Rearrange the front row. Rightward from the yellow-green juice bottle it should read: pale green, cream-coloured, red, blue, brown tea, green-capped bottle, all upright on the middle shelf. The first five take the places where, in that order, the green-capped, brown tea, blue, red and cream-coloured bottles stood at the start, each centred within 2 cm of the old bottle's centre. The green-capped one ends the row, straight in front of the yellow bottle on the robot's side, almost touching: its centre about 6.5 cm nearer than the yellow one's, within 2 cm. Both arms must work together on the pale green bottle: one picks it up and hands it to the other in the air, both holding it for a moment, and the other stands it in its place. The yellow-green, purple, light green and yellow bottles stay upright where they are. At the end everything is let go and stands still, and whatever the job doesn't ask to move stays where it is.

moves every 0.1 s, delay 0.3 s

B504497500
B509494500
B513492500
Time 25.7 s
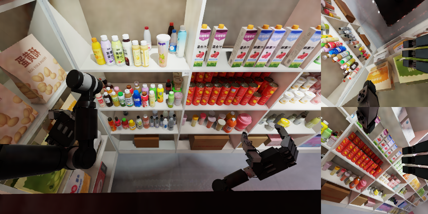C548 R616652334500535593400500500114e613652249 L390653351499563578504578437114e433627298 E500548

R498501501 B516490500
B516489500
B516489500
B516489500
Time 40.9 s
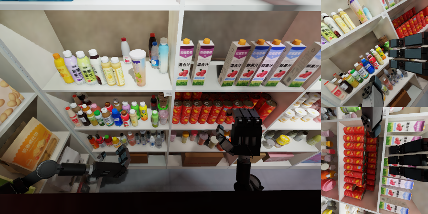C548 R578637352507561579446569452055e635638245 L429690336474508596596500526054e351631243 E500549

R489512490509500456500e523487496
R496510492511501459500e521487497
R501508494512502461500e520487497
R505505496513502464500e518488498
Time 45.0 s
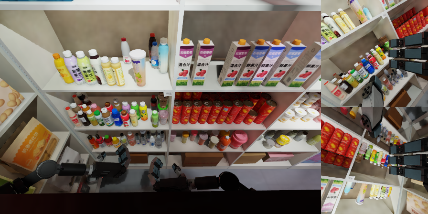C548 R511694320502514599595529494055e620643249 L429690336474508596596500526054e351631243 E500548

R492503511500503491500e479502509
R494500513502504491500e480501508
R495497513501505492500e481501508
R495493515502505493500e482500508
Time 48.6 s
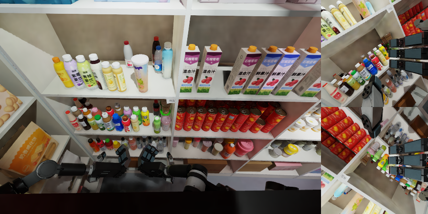C547 R508688339531507595595496470055e600643263 L434689338473508596596500527054e356629245 E500548

B520497507
B520497507
B520497507
B519497507
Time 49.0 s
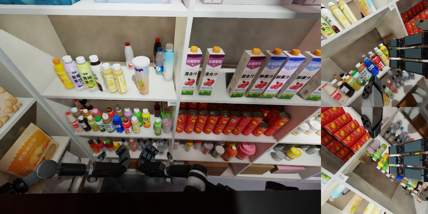C547 R507691334531507595595496469055e598646258 L432692334473508596596500527054e354632241 E500548

B519497507
B519497507
B519497507
B519497507
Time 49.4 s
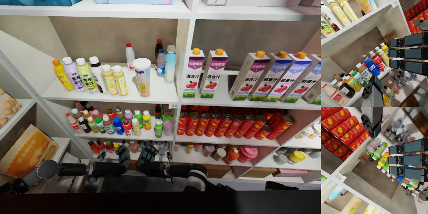C548 R506692335532507594595496468055e596646258 L431692336475508596597500525054e352632244 E500548

B519497507
B519497506
B519496507
B519496507
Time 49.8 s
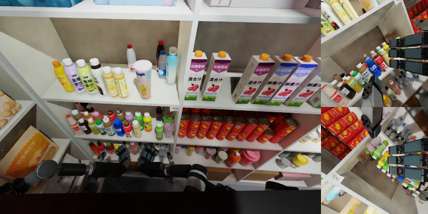C548 R502691335533507594595496468055e593645258 L428692336475508596597500525054e348632245 E500548

B519496507
B519497507
B519497507
B519497507
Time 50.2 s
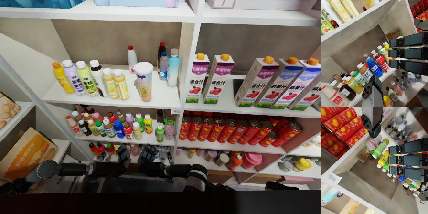C548 R503691337531507595595496469055e594645261 L429691336473508596596500527054e350631243 E500548

B519497507
B519497507
B519497507
B519497507
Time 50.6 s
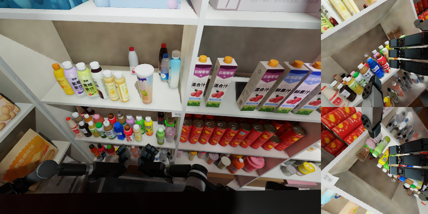C548 R505693341531507595595496469055e596648264 L430694341474508596596500526054e352634248 E500548

B519497507
B519497507
B519497507
B519497507
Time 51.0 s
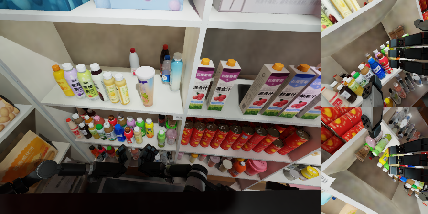C548 R503694335532507595595496468055e594649258 L429695335474508596597500526054e350635243 E500548

B519497507
B519497507
B519497507
B519497507
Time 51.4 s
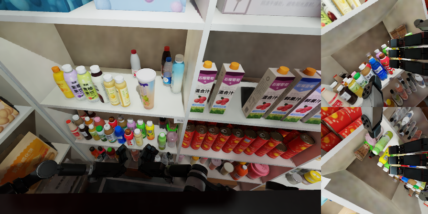C547 R505688334532507594595496468055e596642257 L431688335475508596597500525054e351629243 E500548

B519497507
B519498507
B519498507
B519498507
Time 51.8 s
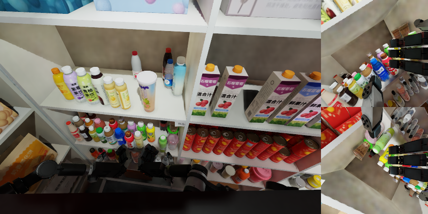C548 R504693336532507595595496469055e595647260 L429693336474508596597500526054e351634244 E500548

B519498507
B519498507
B519498507
B519499507
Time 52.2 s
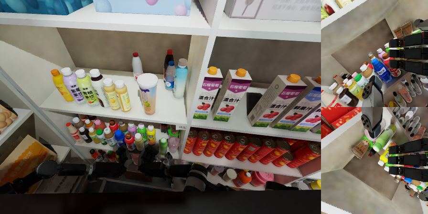C547 R504690338530507595595496470055e596645263 L430691338473508596596500527054e352631244 E500548

B519499507
B515499505
B510500503
B505500502
